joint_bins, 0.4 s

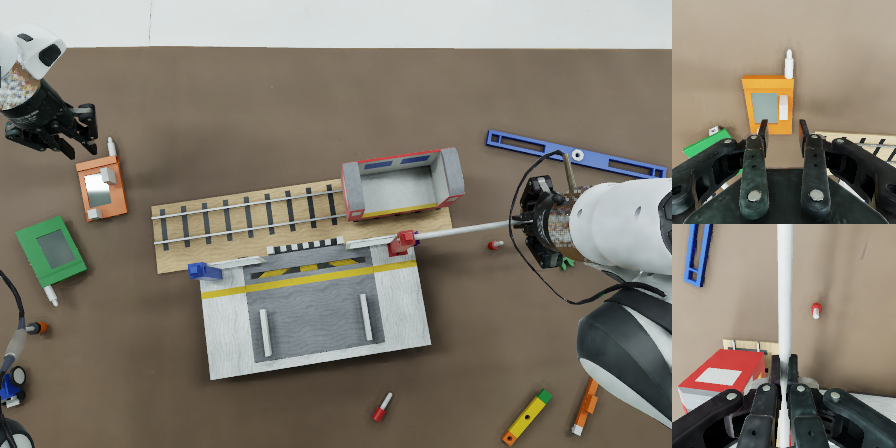R joints 106 -34 -84 -119 -41 118 122, 566 -279 175, 18 1 -98, -97 -15 -18, 8. L joints -1 43 1 -58 -4 89 -10, 697 436 114, -22 -7 -97, 23 -97 1, 34. Camera 454 15 873, 15 -1 -99, 0 -100 1

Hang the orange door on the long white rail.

128 128 128 128 128 128 128 1 128 126 127 114 128 140 128 126
